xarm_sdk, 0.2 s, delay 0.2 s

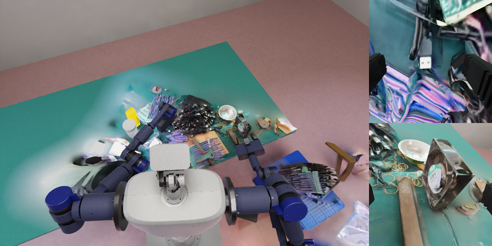R 443 -414 146, 93 2 -37, 12 -96 25, 82. L 601 72 43, 5 -3 -100, 77 -63 5, 59. Camera -158 -42 1349, 52 0 -85, -4 -100 -2
right.set_servo_cartesian([443.1, -414.3, 146.5, 145.7, -63.2, 38.7])
right.set_gripper_position(850)
left.set_servo_cartesian([601.0, 71.7, 42.5, 177.0, -0.6, 50.6])
left.set_gripper_position(608)

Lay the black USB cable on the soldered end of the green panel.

right.set_servo_cartesian([443.1, -412.2, 147.7, 146.0, -63.3, 38.5])
left.set_servo_cartesian([599.9, 71.5, 28.3, 177.0, -0.6, 50.1])
left.set_gripper_position(596)
